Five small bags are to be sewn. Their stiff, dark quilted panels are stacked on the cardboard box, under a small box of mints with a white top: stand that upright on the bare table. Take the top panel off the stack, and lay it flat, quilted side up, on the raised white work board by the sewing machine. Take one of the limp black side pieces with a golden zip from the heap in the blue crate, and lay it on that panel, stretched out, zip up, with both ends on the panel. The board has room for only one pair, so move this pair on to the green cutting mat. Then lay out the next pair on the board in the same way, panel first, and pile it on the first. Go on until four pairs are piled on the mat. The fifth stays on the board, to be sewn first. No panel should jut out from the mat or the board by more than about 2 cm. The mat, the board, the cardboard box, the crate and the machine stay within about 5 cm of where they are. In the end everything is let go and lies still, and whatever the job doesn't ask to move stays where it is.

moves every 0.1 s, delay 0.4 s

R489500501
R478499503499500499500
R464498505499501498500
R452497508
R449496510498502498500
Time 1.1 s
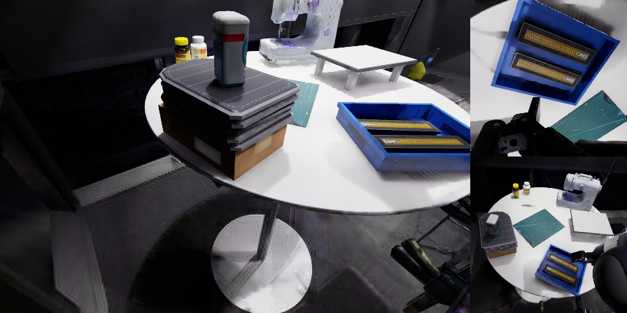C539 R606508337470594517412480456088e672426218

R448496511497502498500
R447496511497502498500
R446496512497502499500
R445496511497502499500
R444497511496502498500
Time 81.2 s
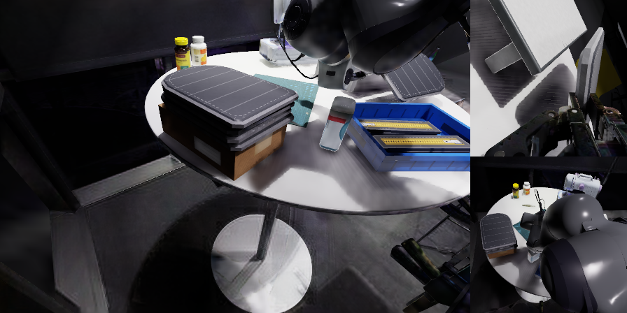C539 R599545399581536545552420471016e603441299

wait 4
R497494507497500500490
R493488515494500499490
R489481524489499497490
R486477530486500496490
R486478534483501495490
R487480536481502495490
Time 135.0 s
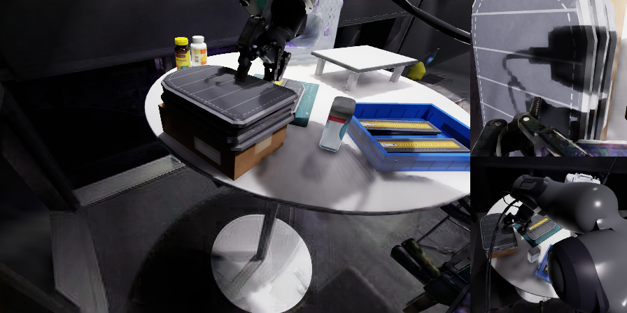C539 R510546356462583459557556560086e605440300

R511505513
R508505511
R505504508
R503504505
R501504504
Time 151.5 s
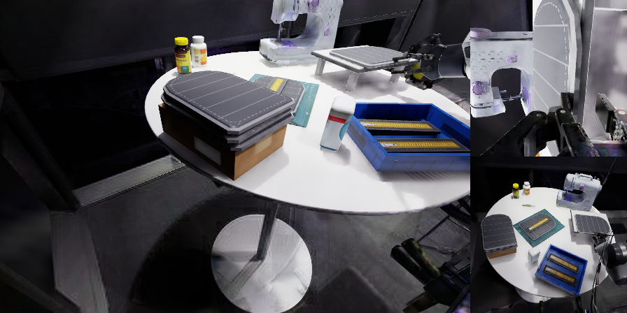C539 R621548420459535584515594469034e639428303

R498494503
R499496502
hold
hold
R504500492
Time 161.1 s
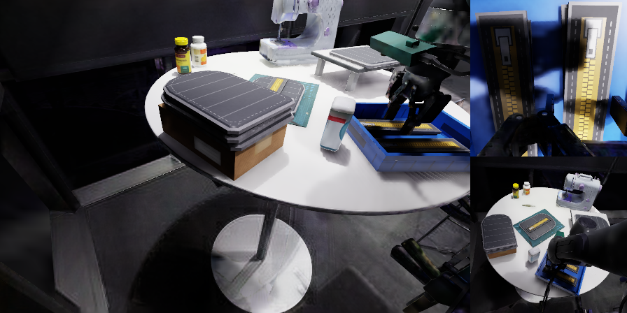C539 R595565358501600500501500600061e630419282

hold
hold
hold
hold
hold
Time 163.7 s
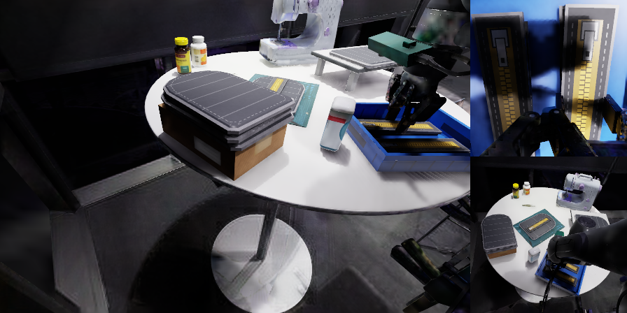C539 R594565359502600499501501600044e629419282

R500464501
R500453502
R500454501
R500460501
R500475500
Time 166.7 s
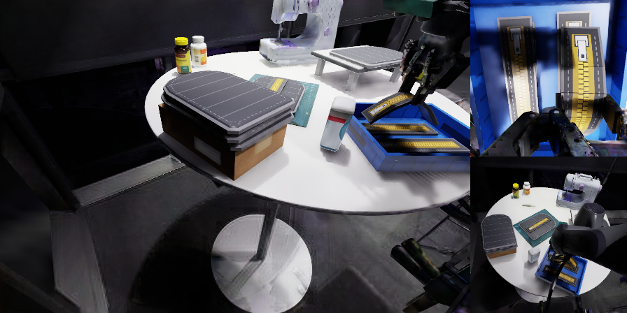C539 R594548359502600500501500600043e636415272

R514479539497492499490
R513481540497492499490
R511483541497492500490
R511485543497492500490
R510486544497493500490
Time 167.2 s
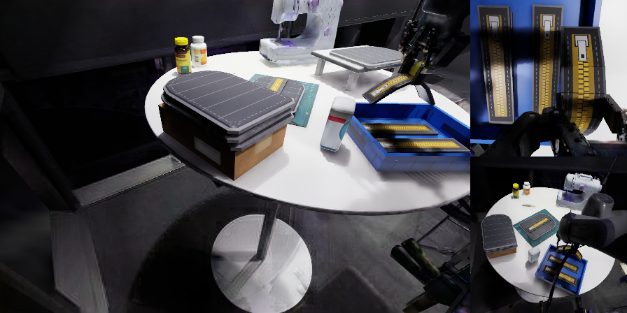C539 R597540370501600502493498600043e636415274

R509487543496493501490
R507489544496493501490
R506490545496493501490
R506490545496493502490
R506491546496493502490
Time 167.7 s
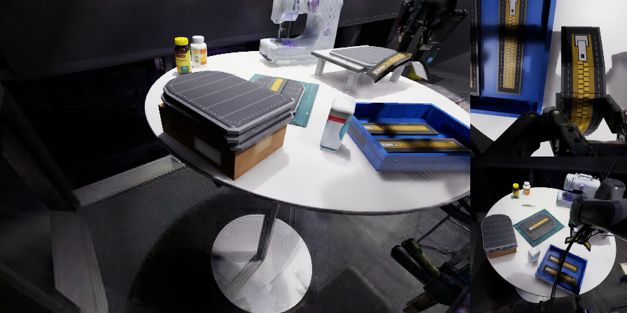C539 R602533387502600503484497599043e634418281

R506492547496494502490
R506493547496494502490
R505495548497493502490
R505496549497493503490
R505497549496492503490
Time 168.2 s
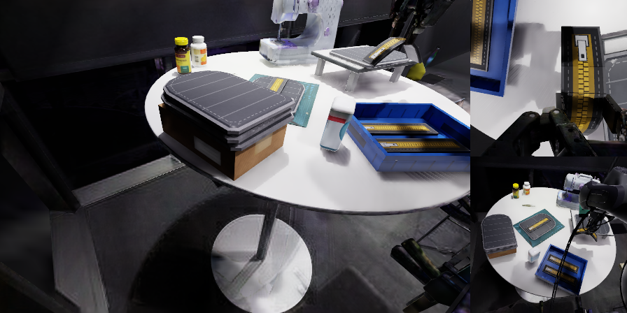C539 R605529402503600503477498597043e632422291

R505501549496492503490
R506504550496491503490
R504506545497491503490
R502514537497491503490
R501521530497491504490
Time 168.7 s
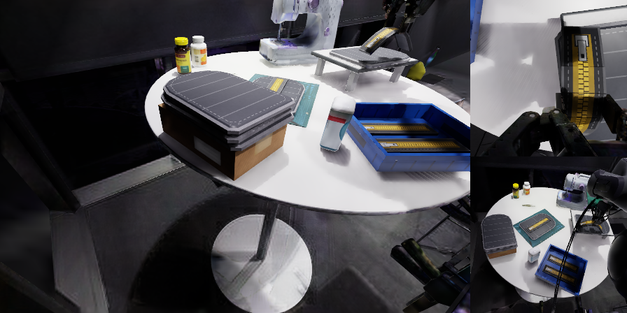C539 R609527421503600503468498595043e629431304

R499527519497493504490
R498528510497496504490
R497521504497498504490
R496517502498499504490
R495513502499499505490
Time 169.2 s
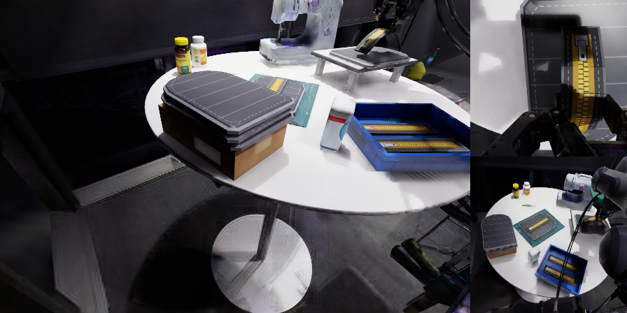C539 R613531435504600502459499591043e629443316

R496511502499499505490
R496511502499499505490
R497509501500499505490
R497508501500499505490
R497509500499500505490
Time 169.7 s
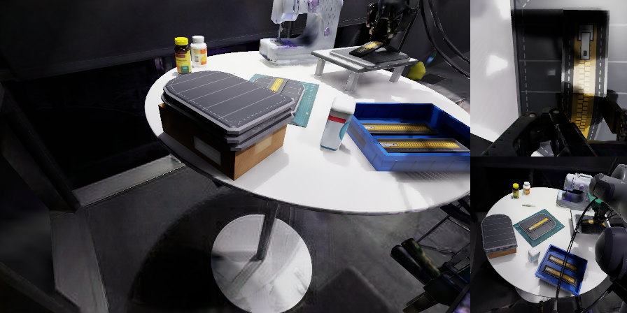C539 R613539437504600500457502590043e628448320

R497509499499500505490
R498509499499500505490
R498506499499500505490
R498504499499500505490
R497502498499500505490
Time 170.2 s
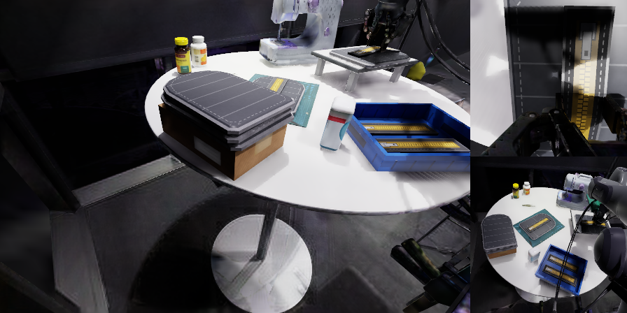C539 R612543437504600500456501590043e628449321

R497501499500500505490
R497500499500499504490
R497501498499500504490
R499501497499500504490
R500500497
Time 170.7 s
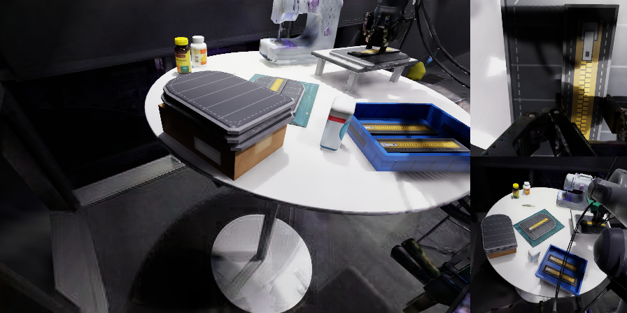C539 R613545437504600500457501590043e628450322

R500500497
R500499498
R500499497
R500499497
R500499497500500499515
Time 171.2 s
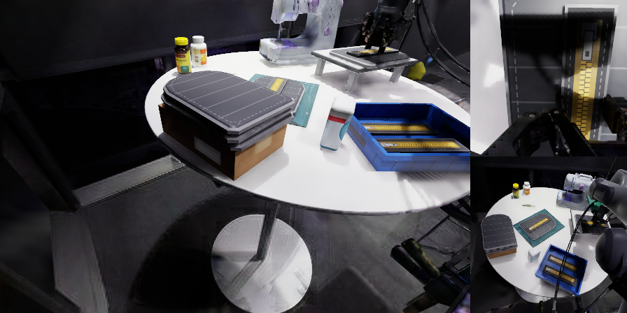C539 R612545438500600500457500590043e629450322

R500499497500500499515
R500499498500500499515
R500499499500500499508
hold
R500498501
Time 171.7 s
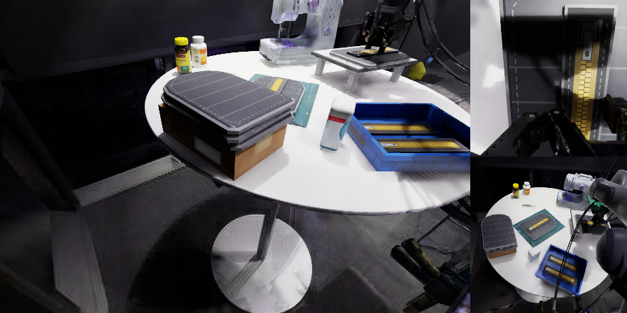C539 R612545437500600500456500590047e629450322

hold
hold
hold
R502500500
R503500500
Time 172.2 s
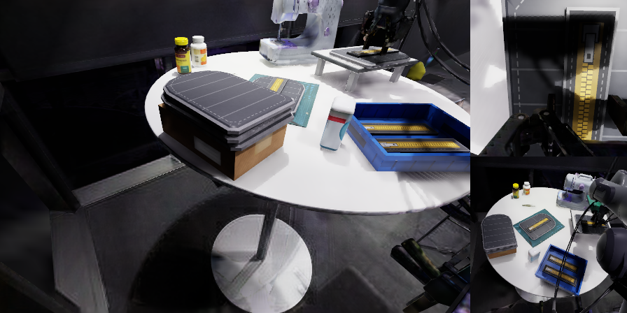C539 R612545437499600500456500590059e629450322

R503489500
R502477500500501500500
R502471495499506506500
R503469489497510512500
R503474484495515518500
R505479480494518521500
R504483479493519522500
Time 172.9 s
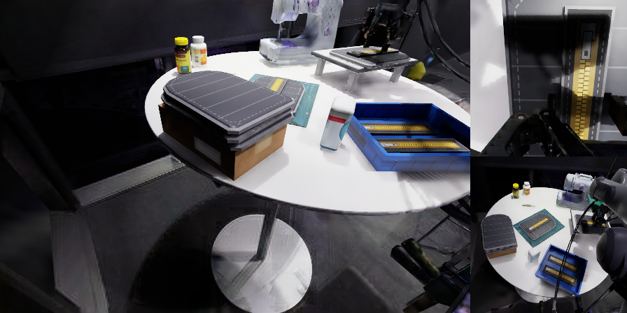C539 R612542438500600501456499590059e630448321

R502486477493519522500
R499487477493520522500
R497488477493520522500
R497490479493521521500
R498491481493521521500
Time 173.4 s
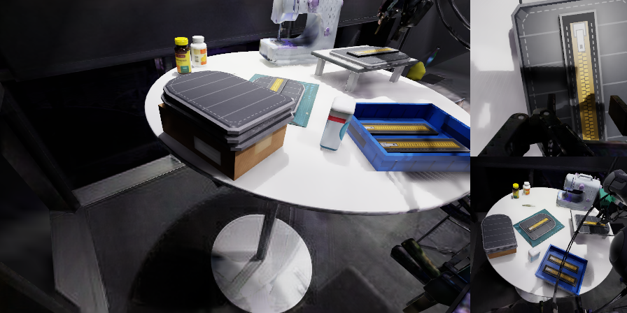C539 R615534435483599500471495596059e635443318

R498492483494522520500
R499493485494523520500
R499494485493523519500
R499495485493523519500
R500496487493523519500
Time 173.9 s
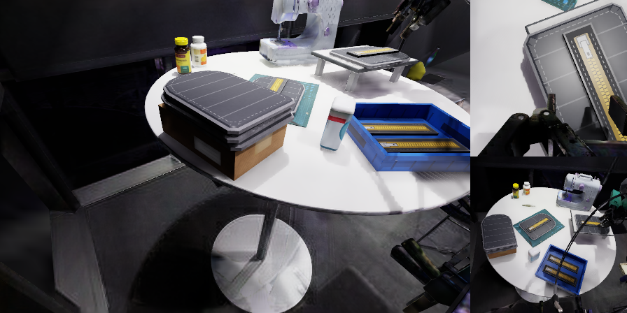C539 R617531427457590499497499600059e642436313

R500497488493523518500
R501497489492523518500
R501498489491523518500
R501498491491523518500
R501498492491524517500
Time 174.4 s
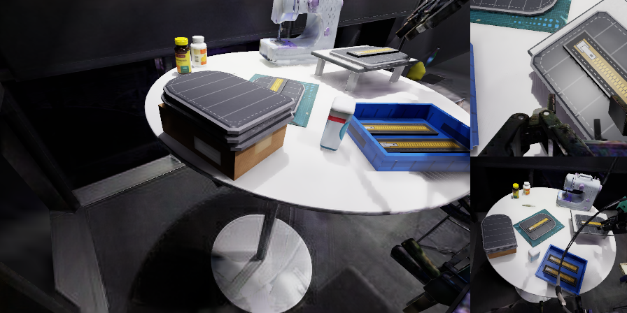C539 R618531422439579506522510597059e646432308

R501499493491524517500
R501499493491523517500
R501499494490523517500
R502499495490523517500
R502500497490523516500
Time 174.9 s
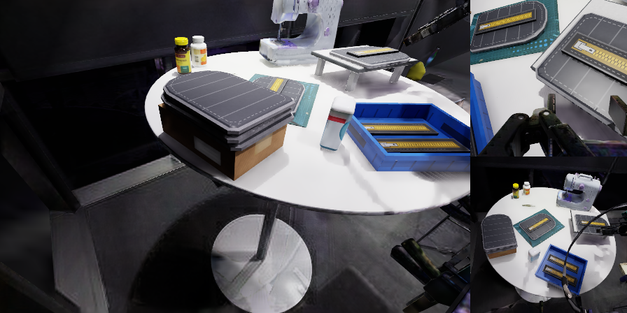C539 R620533418427566516543526586059e649429305

R502500498489523516500
R502500498489523516500
R503500499489523517500
R503500500489523517500
R504500501489523517500
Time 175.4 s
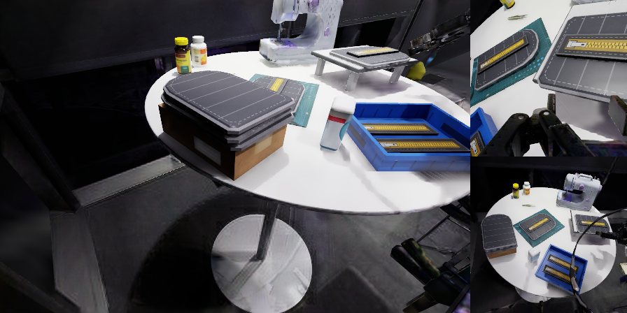C539 R621536414421554529557546568059e651427303

R503500503489523516500
R503500504489523516500
R502499505490523516500
R503499505490523517500
R503499506490523517500
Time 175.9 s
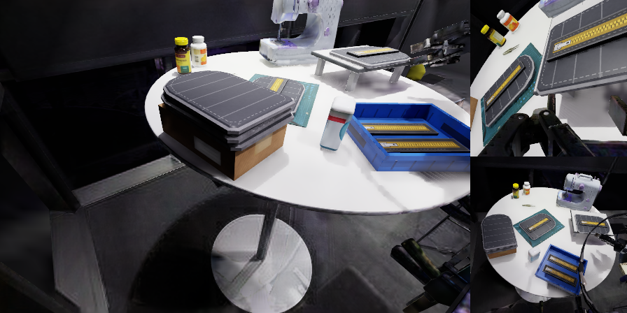C539 R622540411422544544562565545059e652427302

R504499506489522517500
R503499508489522517500
R503498509490523516500
R503497511490523516500
R502497511490523517500
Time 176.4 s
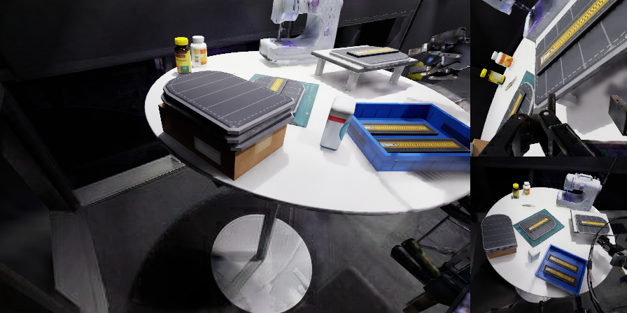C539 R622544411428537559557580519059e652426301

R501496512490522517500
R500496512490522517500
R499496513490522516500
R498496514491523516500
R495494518492519514500
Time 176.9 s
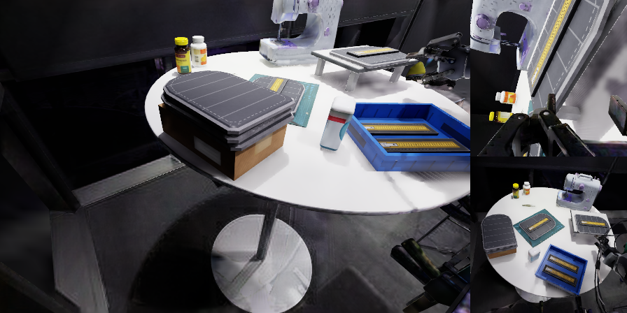C539 R623547412440533572542590494059e651426301

R493493520494515511500
R494492521496511509500
R495491523498507506500
R496491524499505505500
R496492524500504503500
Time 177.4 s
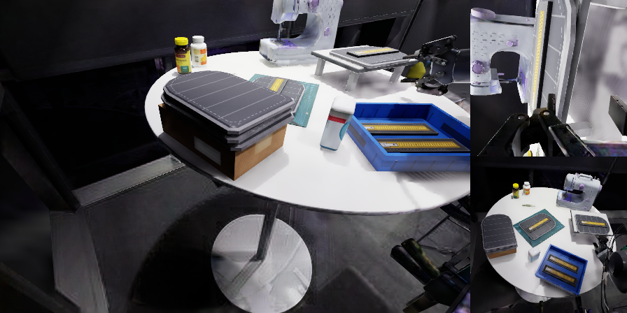C539 R623549414454533582523594475059e649426301

R495494524500503503500
R494496524500503503500
R494497523499502503500
R496499521499503503500
R497500519499502503500
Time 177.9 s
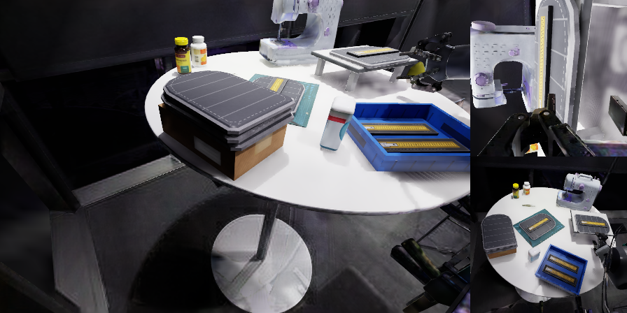C539 R621547416457533584517594471059e647426301

R497500517500502503500
R497500516500502502500
R498499516500502502500
R498499514500502502500
R499500510
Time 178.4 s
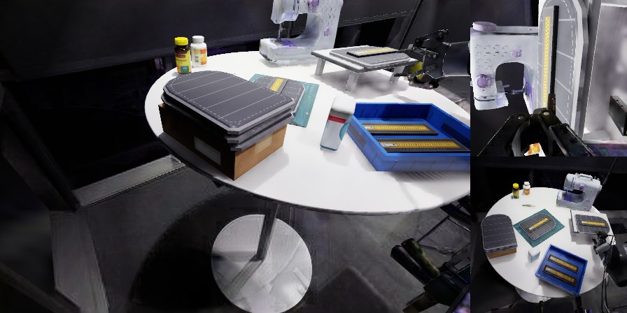C539 R620546418457533584517594471059e647426302

R499501505
hold
hold
R501499498
R501498498
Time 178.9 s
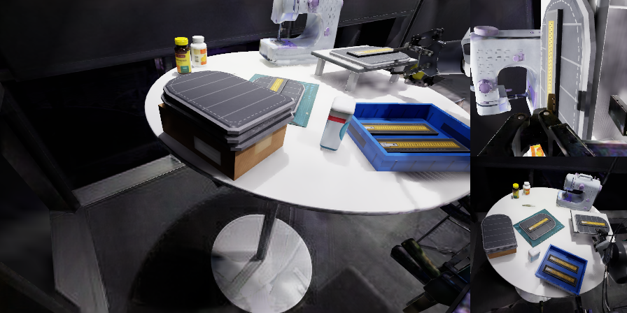C539 R619546422458533585515595471059e647428303

R501498498
R501498498
R501498498
R501498498
R501498498
R501498498
R501498498
R501498498
R501498498
R500499498
R500499498
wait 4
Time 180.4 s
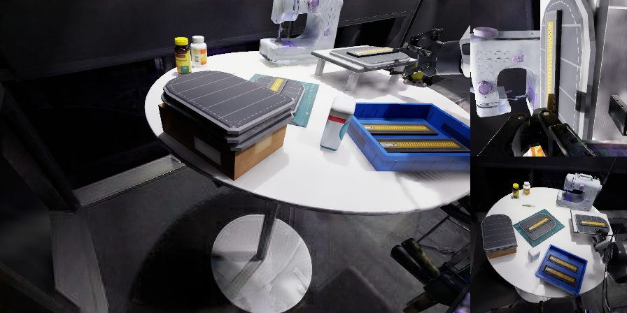C539 R619546423458533585514595471059e647428304

hold
R500500501500500500460
R500500501500500500460
R500500501500500500460
R500500501500500500460
R500500501500500500466
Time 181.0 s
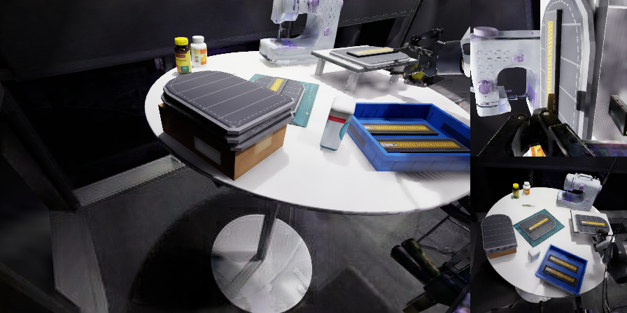C539 R619546422458533585514595471059e647428304

R500500501500500500476
R500500501500500500485
R500500501500500500485
R500500501500500500485
hold
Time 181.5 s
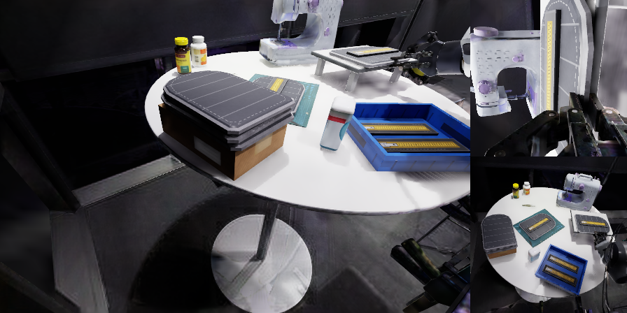C539 R619546422458533585514595471015e647428303

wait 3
R500492501
R500484501
R500477501
R499472501
R498478500
R496486498
R495493497
R495498496
R496500496
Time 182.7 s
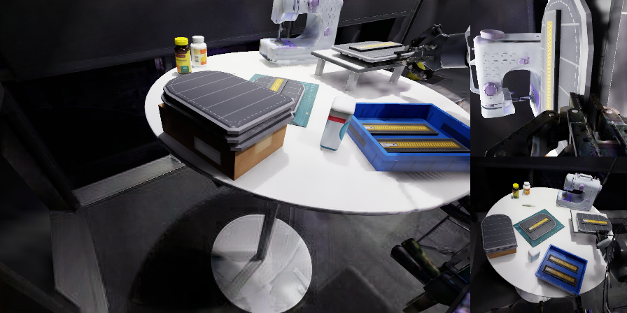C539 R621541423459533585515594471015e647426301

R496500496
R496499497
R497499497
R498498498
R499498499
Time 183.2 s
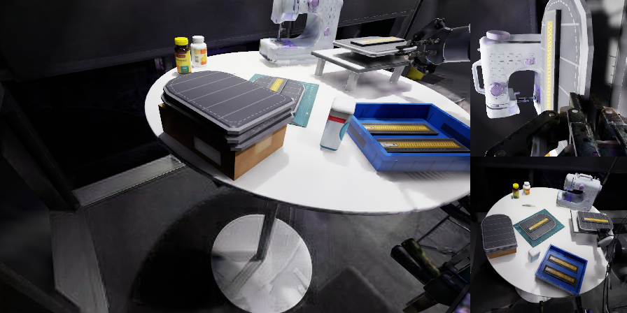C539 R620539423459533585515595471015e646425299

R500498499
hold
hold
hold
hold
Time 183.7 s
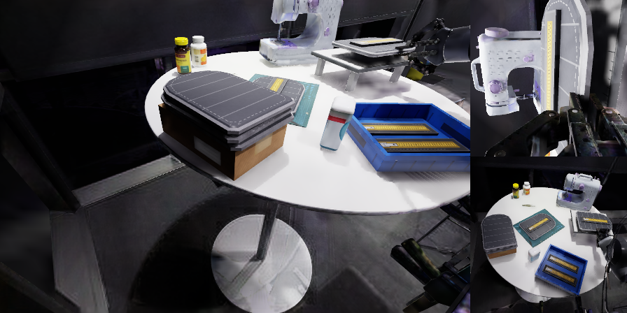C539 R620539422458533585515594470015e646425299

hold
R488499497500496500490
R475499492500492500490
R463498488499489500490
R456497485499488499490
R453496484499487499490
R467497488500491499490
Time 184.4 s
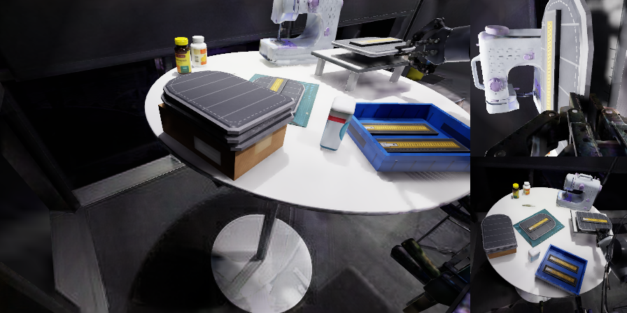C539 R618539422457533584515594471015e646424298

R469498488500492499490
R468499487499492499490
R461499485499490499490
R469499489499492500490
R467500488499492499490
